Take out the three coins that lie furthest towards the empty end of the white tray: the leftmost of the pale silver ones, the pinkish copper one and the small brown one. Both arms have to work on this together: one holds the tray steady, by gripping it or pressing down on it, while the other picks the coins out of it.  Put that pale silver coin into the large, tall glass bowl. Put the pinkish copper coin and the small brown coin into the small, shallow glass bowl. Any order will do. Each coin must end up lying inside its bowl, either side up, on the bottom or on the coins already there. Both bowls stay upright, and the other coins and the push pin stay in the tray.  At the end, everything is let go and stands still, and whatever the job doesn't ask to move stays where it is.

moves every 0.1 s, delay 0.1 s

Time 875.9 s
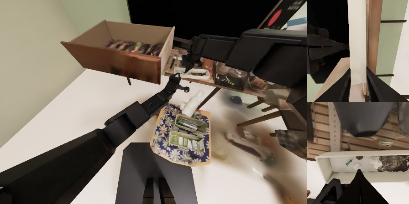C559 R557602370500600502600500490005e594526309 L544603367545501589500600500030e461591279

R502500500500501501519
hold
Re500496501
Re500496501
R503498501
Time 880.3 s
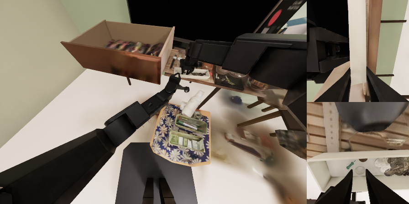C559 R555606368501600501599500489027e592528309 L544603367545501589500600500030e461591279

R500504499
R500504499
R500504499499500500495
R500504499499500500495
R500504499499501500492
R501504499499501500492
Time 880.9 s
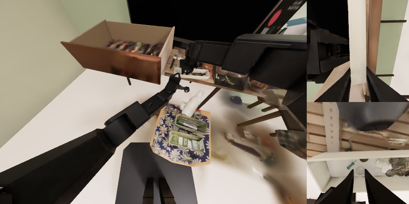C559 R554606368500600501599500490022e592528309 L544603367545501589500600500030e461591279

R500504500500500500492
R500504500500500500493
R500505499499501500494
R500504499499501500495
R501504499499501500506
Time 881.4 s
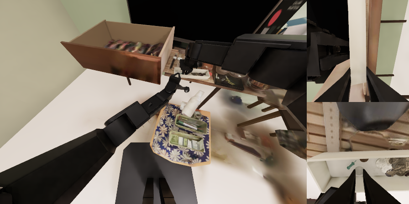C559 R554606368500600501599500490015e592528309 L544603367545501589500600500030e461591279

R501504499
R502504500
R502504500
R502504499
R502504499
R501504500
R501504500
R502504499
R502504499
R502504499
R501504499
R501504499
R502504499
R502494501
R502484503
R503471506
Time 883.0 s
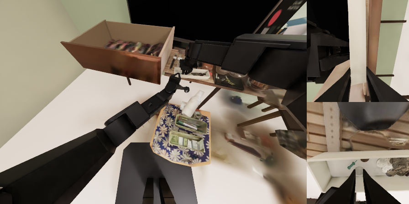C559 R554606368500600500599500489015e592527309 L544603367545501589500600500030e461591279

R504460511
R518460511504501500500
R531467508504501499500
R554474505504504499500
R567476507507505498500
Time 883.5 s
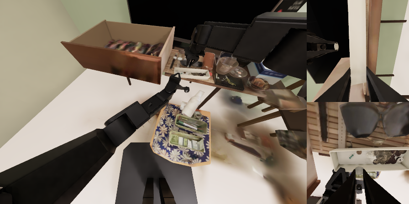C559 R559589372499600503599501489015e597518308 L544603367545501589500600500030e461591279

R570477505507505498500
R568476504507505498500
R565478506507504498500
R566481507507504499500
R571488509508508498500
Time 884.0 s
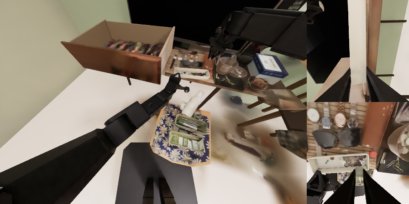C559 R589578375502599515599500486015e613512298 L544603367545501589500600500030e461591279

R577494510510512497500
R574498510510512498500
R570503508509511498500
R556506505506509498500
R544508500503508499500
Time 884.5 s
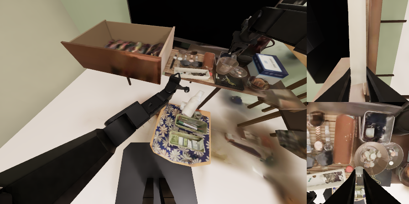C559 R621575382509594532596500473015e620512292 L544603367545501589500600500030e461591279

R526504499502505500500
R515502497501503500500
R510503496
R509503496
R509503496
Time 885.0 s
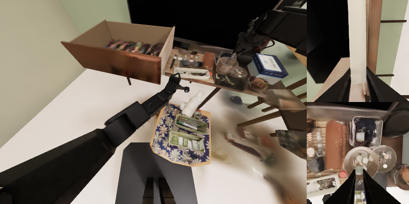C559 R625575383510594534595500470015e621513291 L544603367545501589500600500030e461591279

R509503496
R508503496
R509503496
R509503496
R509503496
R509503496
R509503496
R508503497
R504502498
R502501499
hold
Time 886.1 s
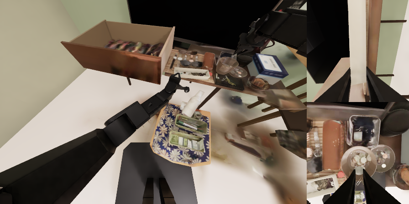C559 R627576382511594533595500469015e622514291 L544603367545501589500600500030e461591279

hold
R501510501
R503520502
R503535502
R499542503
R491538504
R490529503
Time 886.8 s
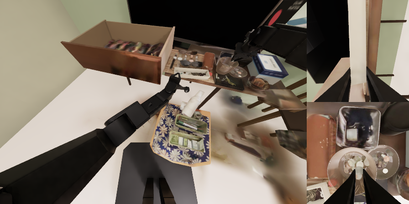C559 R631588382512593533595499468015e620519292 L544603367545501589500600500030e461591279

R494513504
R495504503
R493500504500500501514
R491500504500499501511
R491500505500499501507
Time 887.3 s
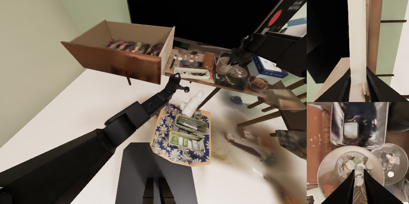C559 R631594382512594533595499468022e619522293 L544603367545501589500600500030e461591279

R491500505
R491500505
R491500504
R491500504
R491500504
R491500504
R491500504
